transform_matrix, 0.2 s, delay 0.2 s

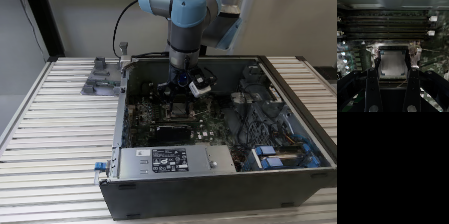R 46 315 46, 0 0 -100, -100 1 0, 44. Camera 142 799 507, -9 -71 -70, -100 9 4
matrix: -0.012 -1.000 0.001 0.046 -1.000 0.012 -0.004 0.315 0.004 -0.001 -1.000 0.046; gripper: 0.044

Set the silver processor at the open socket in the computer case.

matrix: -0.011 -1.000 0.001 0.045 -1.000 0.011 -0.003 0.315 0.003 -0.001 -1.000 0.041; gripper: 0.004
